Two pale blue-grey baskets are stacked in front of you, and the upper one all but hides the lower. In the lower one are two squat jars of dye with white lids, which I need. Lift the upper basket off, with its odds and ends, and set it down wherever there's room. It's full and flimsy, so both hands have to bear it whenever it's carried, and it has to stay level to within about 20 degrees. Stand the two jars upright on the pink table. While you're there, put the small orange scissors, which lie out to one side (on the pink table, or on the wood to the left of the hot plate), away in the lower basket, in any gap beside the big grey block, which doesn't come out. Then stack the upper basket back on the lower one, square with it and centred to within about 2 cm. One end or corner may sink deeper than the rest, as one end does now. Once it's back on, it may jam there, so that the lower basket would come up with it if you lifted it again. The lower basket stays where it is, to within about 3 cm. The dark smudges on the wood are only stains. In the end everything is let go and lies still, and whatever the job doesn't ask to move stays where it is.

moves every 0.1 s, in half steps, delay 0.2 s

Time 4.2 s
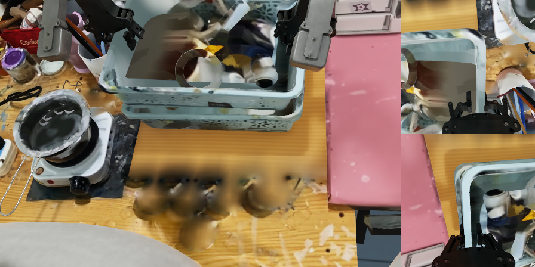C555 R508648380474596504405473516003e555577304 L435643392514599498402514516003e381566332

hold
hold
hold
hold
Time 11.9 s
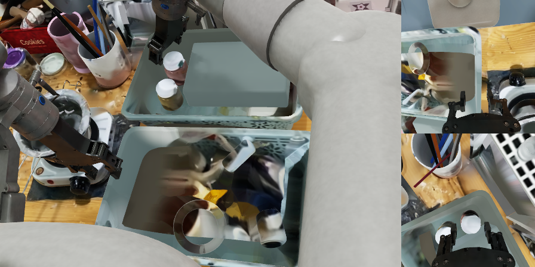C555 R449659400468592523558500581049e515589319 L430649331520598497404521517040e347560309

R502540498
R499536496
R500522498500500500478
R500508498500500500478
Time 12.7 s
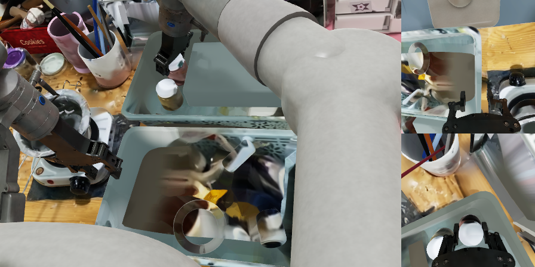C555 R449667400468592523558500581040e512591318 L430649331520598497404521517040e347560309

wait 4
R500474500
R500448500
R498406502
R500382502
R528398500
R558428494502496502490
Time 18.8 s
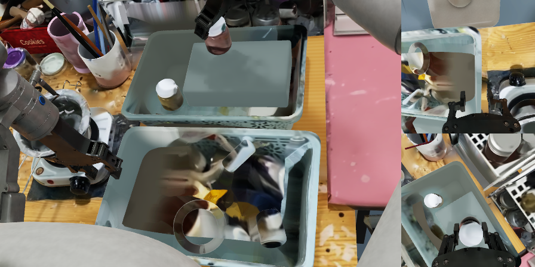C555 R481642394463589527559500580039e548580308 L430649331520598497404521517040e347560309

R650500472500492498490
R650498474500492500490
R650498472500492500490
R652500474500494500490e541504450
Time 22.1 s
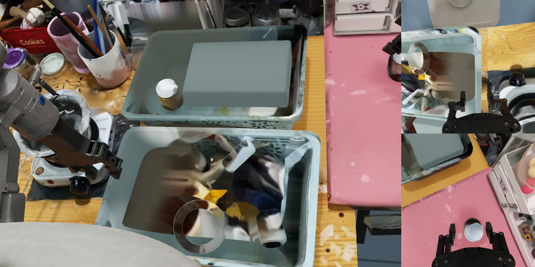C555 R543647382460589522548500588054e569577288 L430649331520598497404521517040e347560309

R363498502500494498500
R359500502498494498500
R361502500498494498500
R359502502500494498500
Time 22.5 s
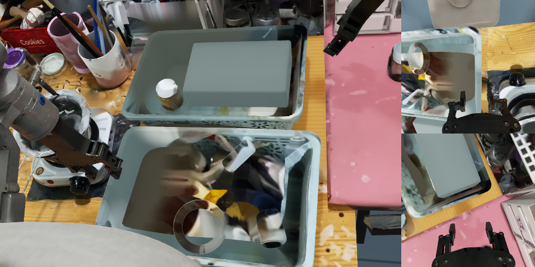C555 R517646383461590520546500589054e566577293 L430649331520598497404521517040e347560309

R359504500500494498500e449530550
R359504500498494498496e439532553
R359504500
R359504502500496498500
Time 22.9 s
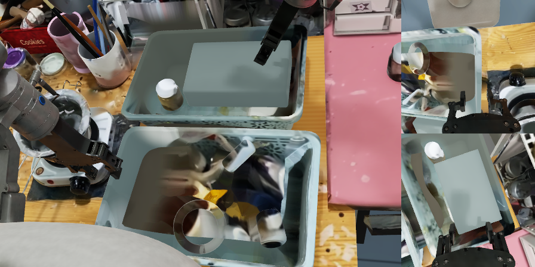C555 R489647383462591518543499590053e555580303 L430649331520598497404521517040e347560309

R361504504499496496500
R361504502498494498500
R367506503
R401524502
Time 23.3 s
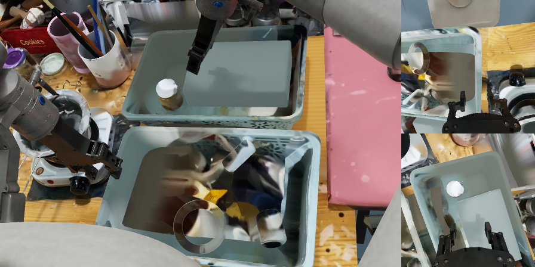C555 R461648384464592517540499591051e539584312 L430649331520598497404521517040e347560309

R431542500500498498500
R472552502
R492550501
R507532503
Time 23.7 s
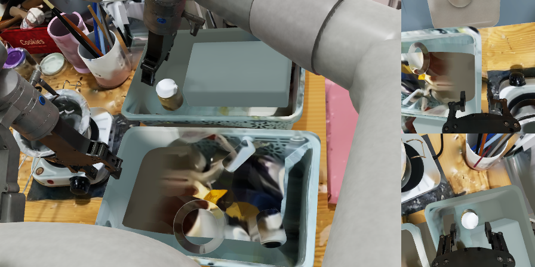C555 R445654384464592516539499592051e527588317 L430649331520598497404521517040e347560309

R502512500
hold
hold
hold
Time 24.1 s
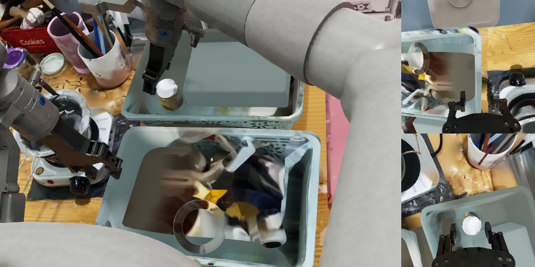C555 R446658384464592516539499592051e525591317 L430649331520598497404521517040e347560309

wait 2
R501524504
R499546506
R500556500
R502550498
R502530498498500500475
R502512500498500500475
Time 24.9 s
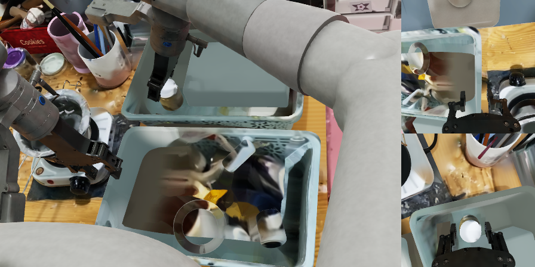C555 R445667385464592516539499592051e523593316 L430649331520598497404521517040e347560309

R500500500500500500483
R500500500500500500488
R500502500500500500488
R500502500500500500488
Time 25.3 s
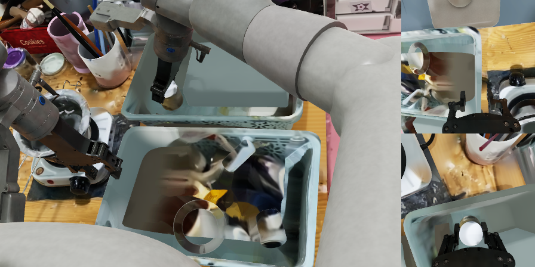C555 R445668385464592516539500592038e523594316 L430649331520598497404521517040e347560309

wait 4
R500474500
R500448500
R498406502
R500380502
R527394502
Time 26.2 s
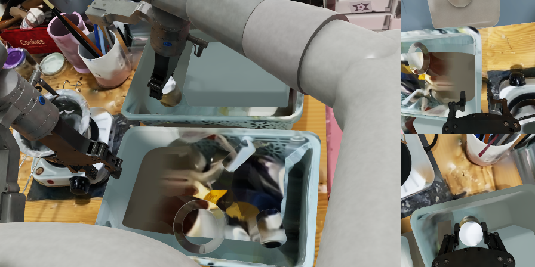C555 R446660384465592515540500592038e525590316 L430649331520598497404521517040e347560309

R555422500
R602462495
R630486489
R650500488
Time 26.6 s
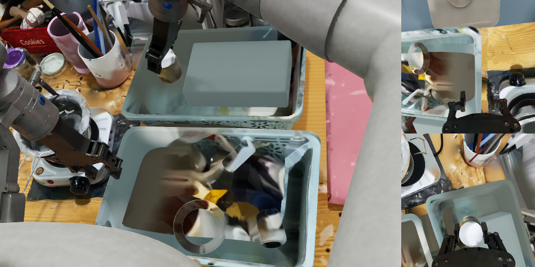C555 R456644383464592515539500592038e535582314 L430649331520598497404521517040e347560309

R650498486
R652496488
R650496486
R650496486
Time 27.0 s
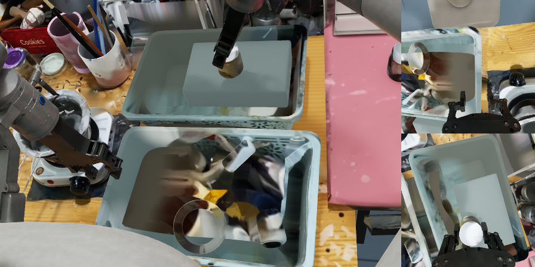C555 R486645381464592515539500592038e554579304 L430649331520598497404521517040e347560309

R650498486
R648502489
R646504489
R606532493
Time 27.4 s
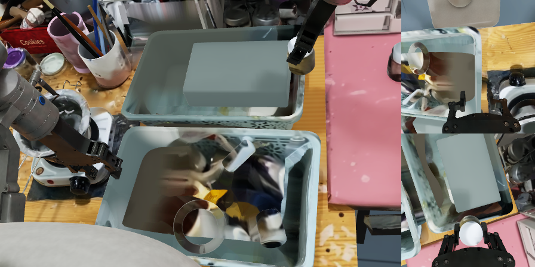C555 R515646378464592515538500592038e566577293 L430649331520598497404521517040e347560309

R568560496
R527574494
R512570496
R500548498
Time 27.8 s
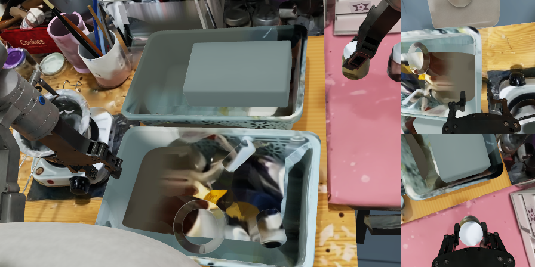C555 R531656377464592516539499592038e569579288 L430649331520598497404521517040e347560309

R497530496
R498510500
hold
hold
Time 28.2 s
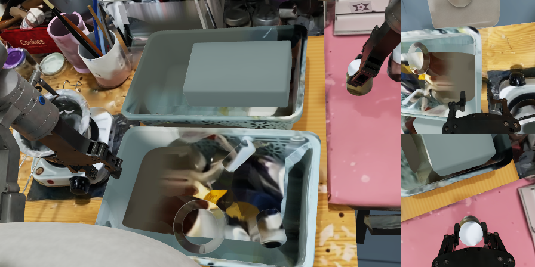C555 R531663377464592516539499592038e569582289 L430649331520598497404521517040e347560309

hold
R498502498500500500517
R498502498500500500517
R500502498498500500514
hold
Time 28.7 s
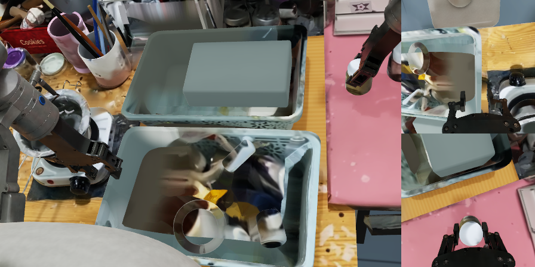C555 R531663376464592516539499592051e569582289 L430649331520598497404521517040e347560309

R500496502
R500496502
hold
R500476500
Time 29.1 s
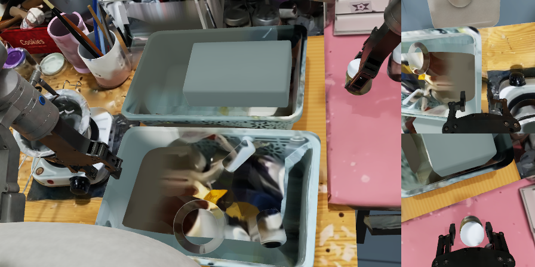C555 R531663376464592515539500592054e569582289 L430649331520598497404521517040e347560309

R500456500
R510432497502504498500
R517422491499506496500
R546444469495518493500
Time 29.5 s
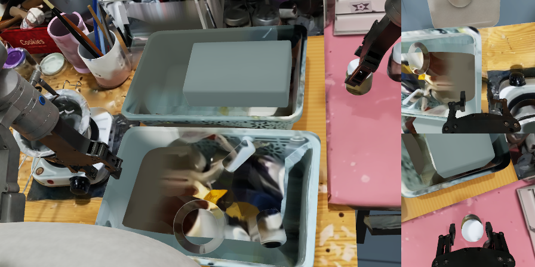C555 R531656375465592515540501591054e570579287 L430649331520598497404521517040e347560309

R570474451492530487500
R595498430487538482500
R602502421485540480500
R604506420485542480500
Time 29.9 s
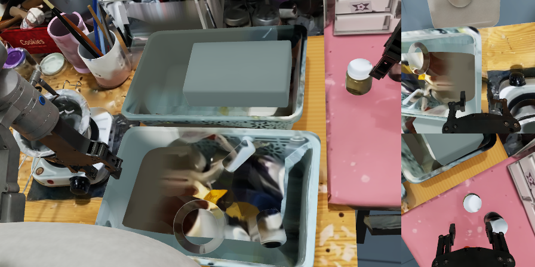C555 R544649366476596515557502582054e575575278 L430649331520598497404521517040e347560309

R600510425485540480500
R571530445490528487500
R543546465495518493500
R517554481495508497494
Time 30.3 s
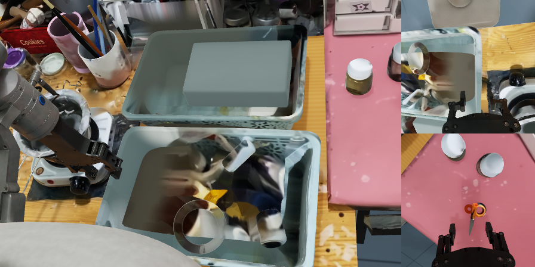C555 R564652352492599510577500563054e579574268 L430649331520598497404521517040e347560309

R503550492498502498494
R498528498
R500510498
hold
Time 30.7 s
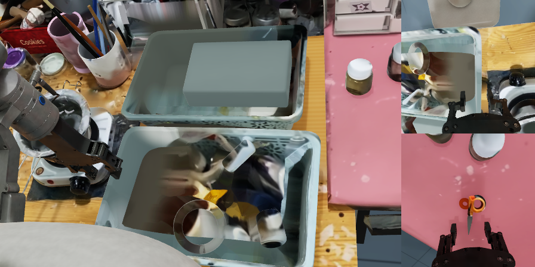C555 R566661349494599508579500561049e579576267 L430649331520598497404521517040e347560309

hold
hold
R499516504500508500485
R499532506500514500485
R499542504498512500483
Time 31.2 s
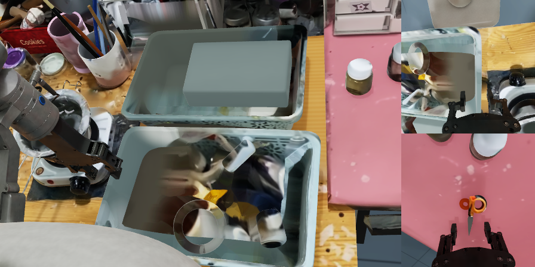C555 R566661350494599509581499559044e579577267 L430649331520598497404521517040e347560309

R498542502498510500491
R498536500500506500492
R500532498
R500522498500500500488
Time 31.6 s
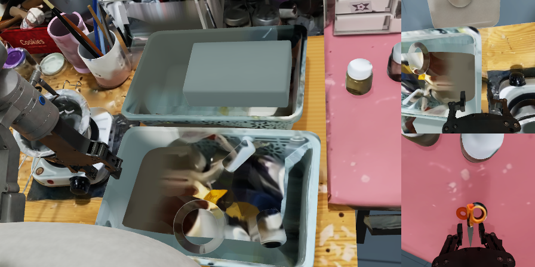C555 R565669351495599509585499553027e578580269 L430649331520598497404521517040e347560309

R500512500498500500489
R500504500500500500479
R500502500500500500484
R500500500500500500490
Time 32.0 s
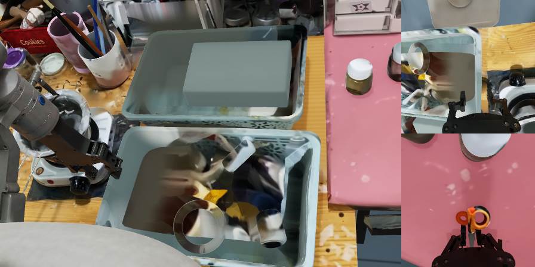C555 R565672351495599509585499553011e578581269 L430649331520598497404521517040e347560309

R500500500500500500490
R500500500500500500490
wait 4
R500476500502494502490
R500450500502490502490
R501406504506482501490
R499378504508476503490
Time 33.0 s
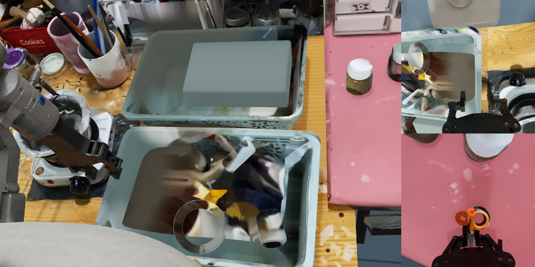C555 R565668351494599509583500556011e579579268 L430649331520598497404521517040e347560309

R470390515511468504490
R439420523513462504490
R395460529513454504490
R372484535515448504490
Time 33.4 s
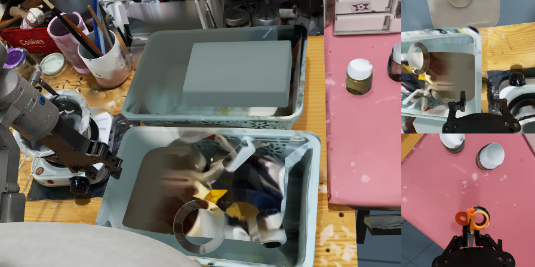C555 R559648352488598513568499573011e579573267 L430649331520598497404521517040e347560309

R358496535515444506490
R355498533513446506490
R355500533513446506490
R353500533513444506490
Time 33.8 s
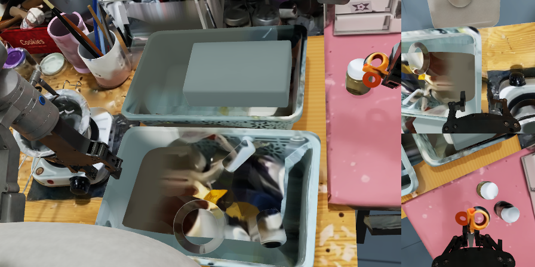C555 R532646360479596517537492593011e576573275 L430649331520598497404521517040e347560309

R357500533513444506490
R358500537513446506490
R358500537513446506490e441522579
R358500535515446506490e433524579
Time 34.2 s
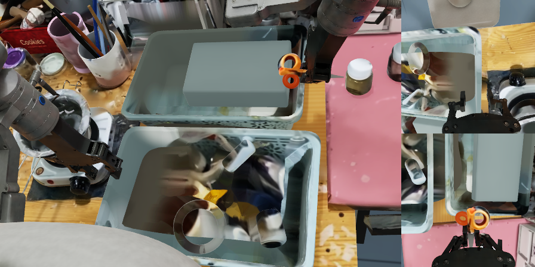C555 R503646367468593515499483599011e568575290 L430649331520598497404521517040e347560309

R355502533513448506490
R358502535513448506490
R358500535513446506490
R360500535513446506490
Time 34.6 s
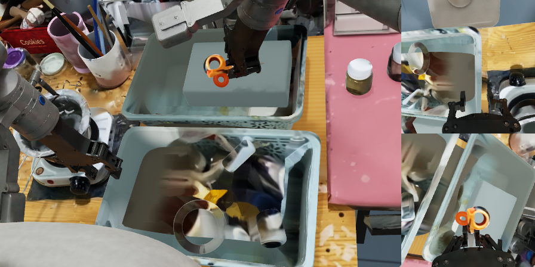C555 R473646374459590511462472588011e552578305 L430649331520598497404521517040e347560309

R377516530511456504490
R401534525509466505490
R445566514504480501491
R479590505502494500491
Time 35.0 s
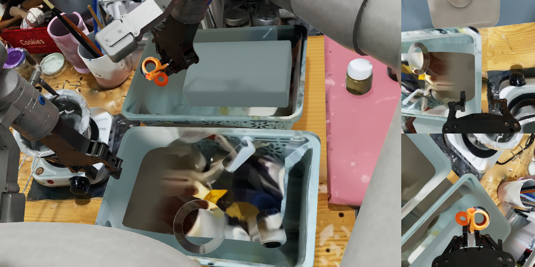C555 R449648380453588503437463568011e534581315 L430649331520598497404521517040e347560309

R500584500
R501564496
R500548498
R500546498
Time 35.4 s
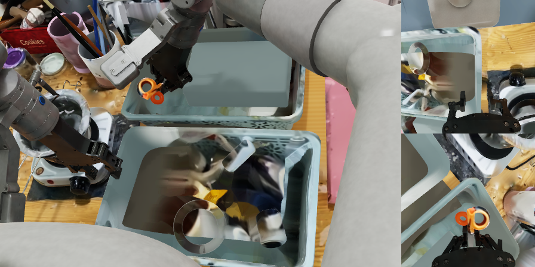C555 R446663381452588503435463566011e526588317 L430649331520598497404521517040e347560309

R500544500
R502542500
R502524498
R500508498
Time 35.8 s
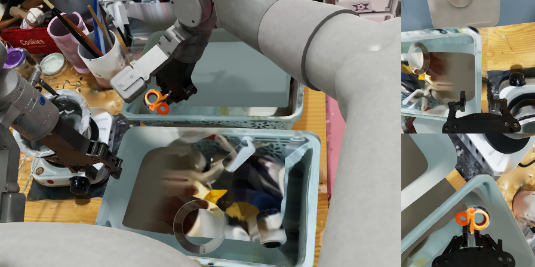C555 R446672381452588503435463566011e524591317 L430649331520598497404521517040e347560309

hold
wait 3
R500500502500500500514
R500500502500500500512
R500500500500500500510
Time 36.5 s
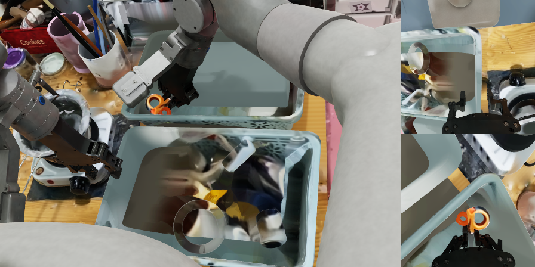C555 R446673381453588503435463567011e523592317 L430649331520598497404521517040e347560309

hold
hold
hold
hold
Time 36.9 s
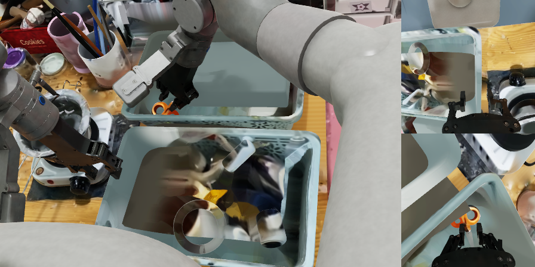C555 R446673381453588503435463566021e523592317 L430649331520598497404521517040e347560309

R500478500
R500454500
R500416502
R500392502
R507386495502496500500
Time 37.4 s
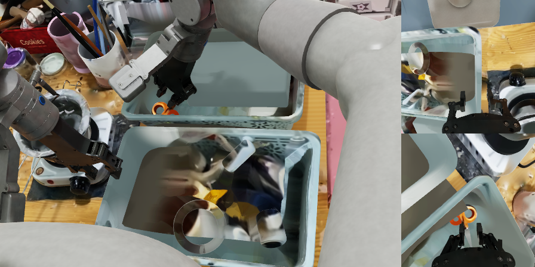C555 R446665380453588502435464567021e526588317 L430649331520598497404521517040e347560309

R516394486504494497500
R548426457507488493500
R571454429509480491500
R592478410508478487500
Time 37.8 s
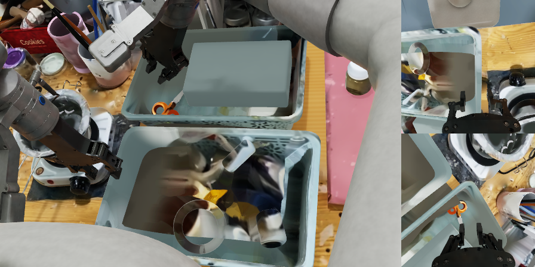C555 R450645376455589502431464563021e535579315 L430649331520598497404521517040e347560309

R595486403510476486500
R598494399510476486500
R598498399508476487500e586464427
R596506399508476487506e579466420
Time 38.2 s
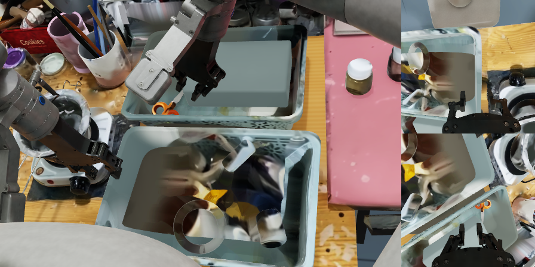C555 R469642357463593501419467548021e554573304 L430649331520598497404521517040e347560309

R597510403510478486506
R596518399508480487510
R594522397506480487507
R589524404506480489510
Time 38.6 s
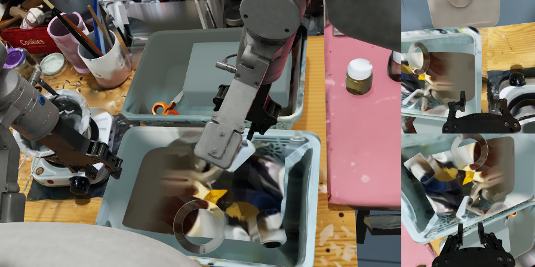C555 R489644337472596502409473531028e569569287 L430649331520598497404521517040e347560309

R584524409507482491506
R561518433503488493506
R539512452501494496500
R519506477
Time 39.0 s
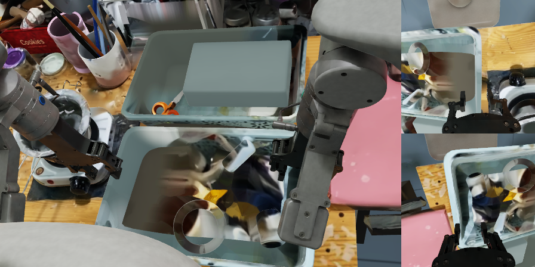C555 R505649320479598504404478518038e579571269 L430649331520598497404521517040e347560309

R506504489
hold
hold
R496518499 L504518499
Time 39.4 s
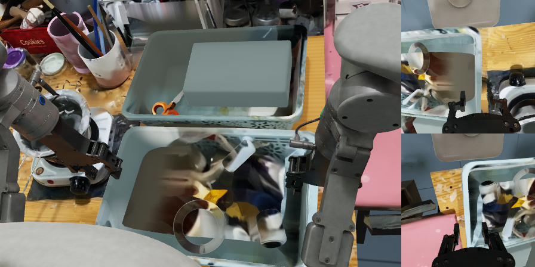C555 R507649317480598504404479517039e580572263 L430649331520598497404521517040e347560309

R492536499 L506534499
R490550499498500500492 L507550495498500500492
R490556499498500500492 L509556495498500500492
R490550497498500500491 L509552495498500500491
R489542496498500500495 L507544495498500500495
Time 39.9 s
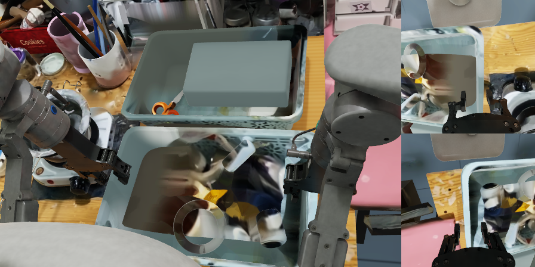C555 R506658318480598505404479517033e580573266 L432657331521598497404521518034e349562312

R495524497498500500469 L504524497498500500469
R500510498498500500471 L500508498500500500471e498512502
R500502502500500500482 L498502500500500500482e496510499
hold
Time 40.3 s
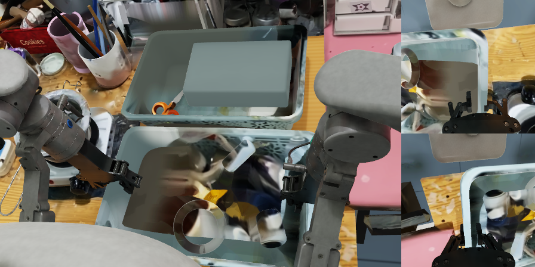C555 R505663318480598504404479517003e579575268 L433663331520598497404521518004e351565315

hold
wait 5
R500476500 L500476500
R500454500 L500452500
R501420504 L501420506
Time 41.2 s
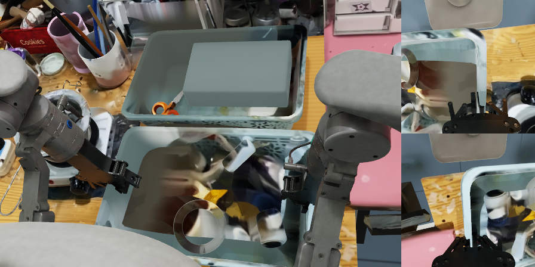C555 R504662317479598503404479517003e579574268 L432662330520598495404521517004e350564313

R501400506 L501402506
R502396516 L502398516
R501400522 L501400522
R498434559504500501498 L500428559507498503497
